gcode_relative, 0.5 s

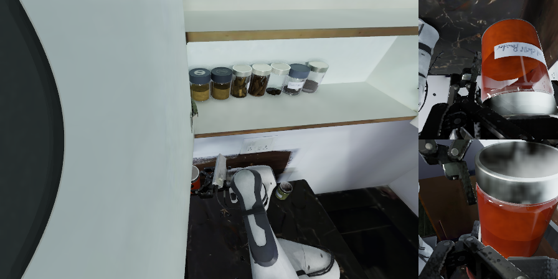R 291 83 419, 19 89 -42, 98 -20 0, 78. L 293 92 463, 10 -64 -76, 99 15 0, 88. Camera -86 32 1091, 69 -3 -72, -4 -100 0

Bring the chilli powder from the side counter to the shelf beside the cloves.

T1 G91 G1 X4.2 Y-67.7 Z21.3 A-0.1 B-0.2 C-2.5 S54.9
T2 G91 G1 X-6.3 Y39.5 Z10.3 A0.1 B-0.1 C0.0 S87.8
